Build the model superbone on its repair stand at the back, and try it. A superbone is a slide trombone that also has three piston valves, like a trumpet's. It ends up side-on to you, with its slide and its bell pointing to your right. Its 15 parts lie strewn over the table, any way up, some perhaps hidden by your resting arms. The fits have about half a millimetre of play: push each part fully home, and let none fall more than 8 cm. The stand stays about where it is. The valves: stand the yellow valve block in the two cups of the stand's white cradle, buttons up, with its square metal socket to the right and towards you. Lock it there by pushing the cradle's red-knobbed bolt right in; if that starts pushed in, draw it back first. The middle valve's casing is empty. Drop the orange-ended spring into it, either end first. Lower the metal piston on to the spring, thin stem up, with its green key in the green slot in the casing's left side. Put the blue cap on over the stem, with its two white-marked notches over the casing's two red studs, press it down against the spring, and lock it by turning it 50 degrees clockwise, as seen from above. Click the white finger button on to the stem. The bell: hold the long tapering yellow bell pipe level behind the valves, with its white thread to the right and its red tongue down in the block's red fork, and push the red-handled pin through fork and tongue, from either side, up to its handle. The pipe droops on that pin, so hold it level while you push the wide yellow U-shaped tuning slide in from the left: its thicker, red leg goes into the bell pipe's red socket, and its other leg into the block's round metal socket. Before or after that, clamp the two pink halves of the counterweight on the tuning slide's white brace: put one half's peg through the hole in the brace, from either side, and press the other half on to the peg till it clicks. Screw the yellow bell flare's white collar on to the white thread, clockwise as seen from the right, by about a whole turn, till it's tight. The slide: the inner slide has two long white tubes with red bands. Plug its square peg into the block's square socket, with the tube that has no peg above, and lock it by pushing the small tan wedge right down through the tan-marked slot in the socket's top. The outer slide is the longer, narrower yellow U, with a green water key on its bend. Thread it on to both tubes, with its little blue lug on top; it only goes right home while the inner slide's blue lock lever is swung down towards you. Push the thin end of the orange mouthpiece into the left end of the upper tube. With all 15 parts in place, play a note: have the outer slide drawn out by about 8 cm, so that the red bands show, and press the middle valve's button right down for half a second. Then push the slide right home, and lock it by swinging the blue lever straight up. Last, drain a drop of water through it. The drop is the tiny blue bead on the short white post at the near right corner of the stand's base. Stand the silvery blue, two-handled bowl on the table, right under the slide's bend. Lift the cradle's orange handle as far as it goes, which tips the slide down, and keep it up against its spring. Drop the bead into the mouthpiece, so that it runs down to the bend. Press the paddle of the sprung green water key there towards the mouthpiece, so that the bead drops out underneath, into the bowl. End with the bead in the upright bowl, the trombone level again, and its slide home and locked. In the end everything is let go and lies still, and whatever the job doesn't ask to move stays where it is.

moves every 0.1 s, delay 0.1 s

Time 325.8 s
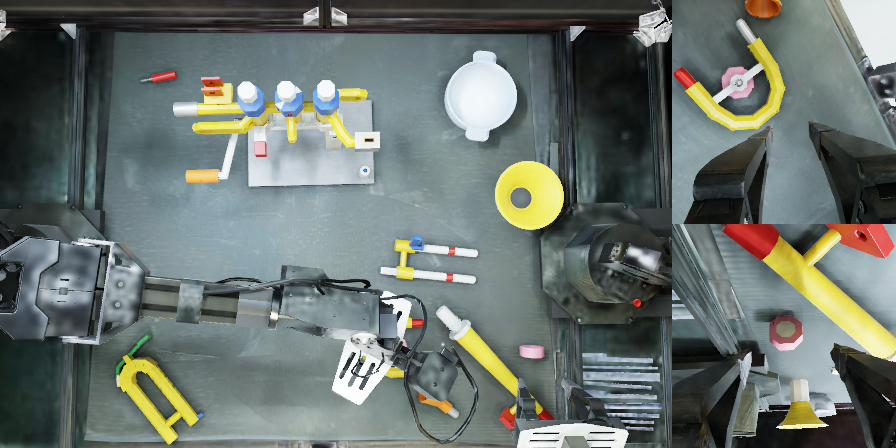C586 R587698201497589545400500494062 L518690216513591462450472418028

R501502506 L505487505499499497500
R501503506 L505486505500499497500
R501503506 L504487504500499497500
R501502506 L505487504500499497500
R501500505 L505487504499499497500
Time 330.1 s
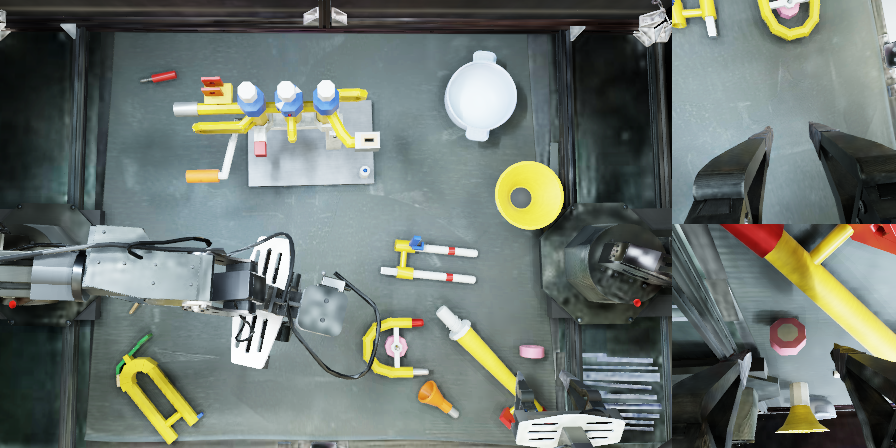C586 R587701203497589546400500494062 L486670239536591481485486402028

L469489527504488498500
L469490527504488498500
L469490527504489498500
L469490528504489499500
L468492527504488500500
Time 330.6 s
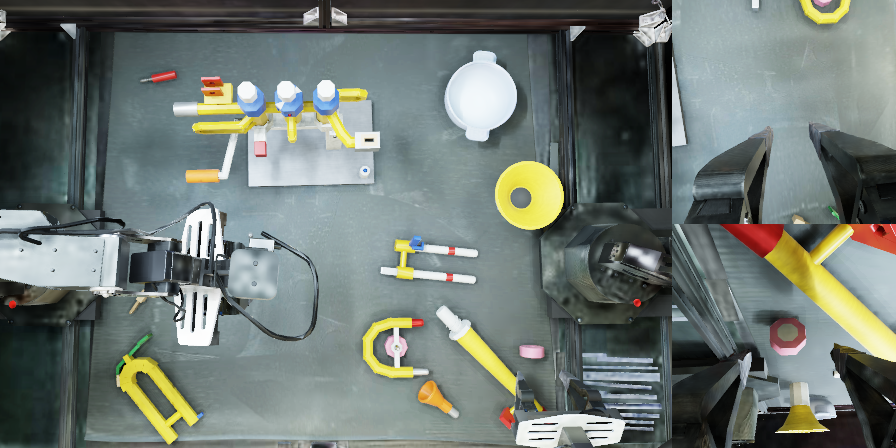C586 R587701203497589546400500494062 L473663248543590491500490401028

L469492528504488500500
L469492527504488499500
L469492527503488500500
L469493528503488500500
L469493528504487500500
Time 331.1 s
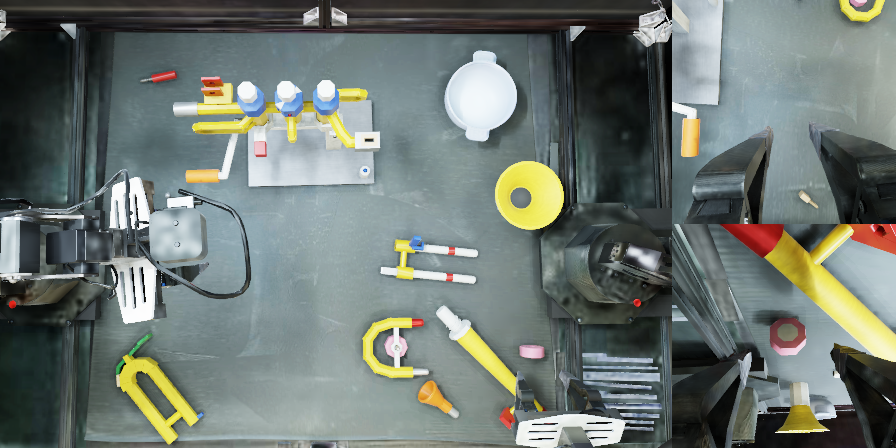C586 R587701203497589546400500494062 L457655258548587504518494402028

L469493527504487500500
L469493526504488501500
L470493527503488501500
L470493528503487501500
L470494528503487501500
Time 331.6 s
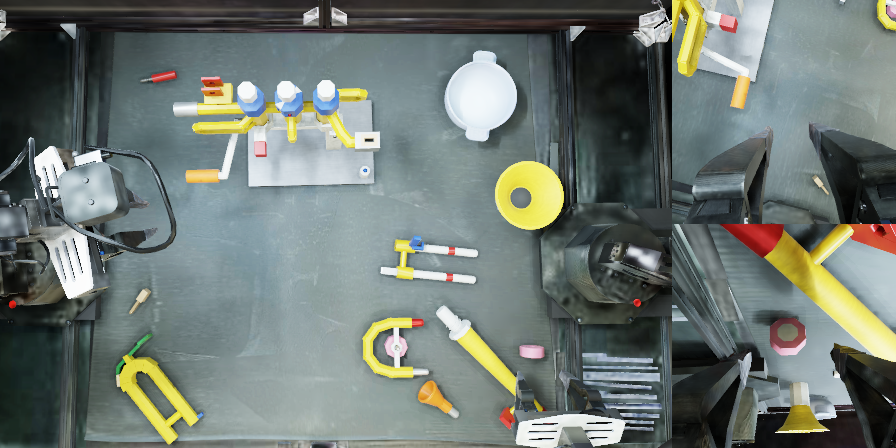C586 R587701203497589546400500494062 L442647268551585517536497407028

L473496525503488502500
L475496523503489502500
L478498521502491502500
L483499517502492502500
L487500515501493502500
